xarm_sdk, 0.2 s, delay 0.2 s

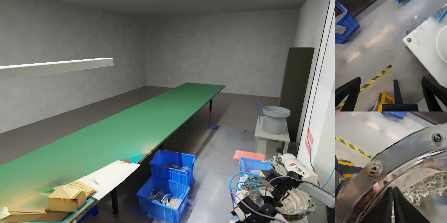R 318 30 73, 20 46 -86, 92 -40 0, 3. L 274 273 64, 49 1 -87, -1 -100 -1, 90. Camera -324 991 990, 85 -42 -30, -45 -89 0
right.set_servo_cartesian([317.8, 30.1, 73.2, 179.8, -30.4, 66.8])
right.set_gripper_position(27)
left.set_servo_cartesian([273.9, 272.7, 64.4, -179.4, -29.1, -0.6])
left.set_gripper_position(850)

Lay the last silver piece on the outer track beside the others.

right.set_servo_cartesian([314.3, 28.8, 72.3, 180.2, -29.8, 66.7])
right.set_gripper_position(0)
